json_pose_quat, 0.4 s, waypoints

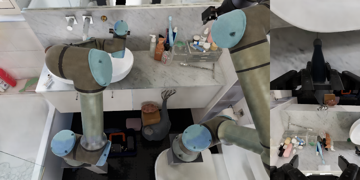R 374 -362 529, 51 2 -86, -2 100 1, 88. L 741 63 192, 72 12 -69, 1 98 18, 33. Camera -199 -24 959, 52 -1 -85, -4 -100 -1
{"right": {"position": [0.374, -0.362, 0.529], "rotation": [0.263, -0.008, 0.965, 0.006], "gripper": 0.088}, "left": {"position": [0.741, 0.063, 0.192], "rotation": [0.388, 0.039, 0.918, 0.079], "gripper": 0.033}}

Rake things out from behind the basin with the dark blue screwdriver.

{"right": {"position": [0.374, -0.363, 0.529]}, "left": {"position": [0.741, 0.034, 0.194], "rotation": [0.387, 0.042, 0.920, 0.046], "gripper": 0.000}}
